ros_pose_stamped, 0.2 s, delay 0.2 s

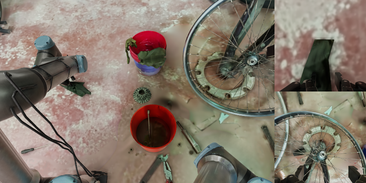R 373 -377 432, 48 -2 -88, 3 100 -1, 88. L 565 477 27, 0 0 -100, 98 -20 0, 41. Camera 5 15 882, 49 8 -87, 2 -100 -8
right_pose: {position: {x: 0.3730, y: -0.3767, z: 0.4320}, orientation: {x: 0.014, y: 0.968, z: -0.006, w: 0.249}}
right_gripper: {position: 0.0876}
left_pose: {position: {x: 0.5652, y: 0.4775, z: 0.0271}, orientation: {x: 0.775, y: 0.632, z: -0.001, w: 0.000}}
left_gripper: {position: 0.0407}

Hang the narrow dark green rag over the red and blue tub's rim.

left_pose: {position: {x: 0.5651, y: 0.4774, z: 0.0316}, orientation: {x: 0.775, y: 0.632, z: -0.002, w: -0.001}}
left_gripper: {position: 0.0413}
